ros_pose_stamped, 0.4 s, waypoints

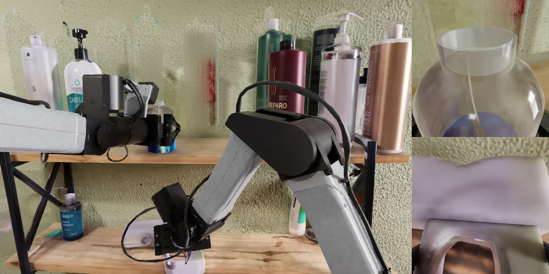R 403 62 41, 81 11 -58, 15 -99 1, 87. L 393 103 344, 91 -40 -9, -40 -91 -1, 90. Camera -229 9 438, 98 -3 -19, -3 -100 -2
right_pose: {position: {x: 0.4030, y: 0.0617, z: 0.0411}, orientation: {x: -0.887, y: -0.068, z: -0.457, w: 0.028}}
right_gripper: {position: 0.0871}
left_pose: {position: {x: 0.3929, y: 0.1026, z: 0.3439}, orientation: {x: 0.723, y: -0.155, z: 0.659, w: 0.136}}
left_gripper: {position: 0.0899}

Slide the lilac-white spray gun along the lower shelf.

right_pose: {position: {x: 0.3811, y: 0.0145, z: 0.0439}, orientation: {x: -0.866, y: -0.226, z: -0.434, w: 0.099}}
right_gripper: {position: 0.0471}
left_pose: {position: {x: 0.3916, y: 0.1042, z: 0.3387}, orientation: {x: 0.646, y: -0.095, z: 0.750, w: 0.108}}
left_gripper: {position: 0.0900}
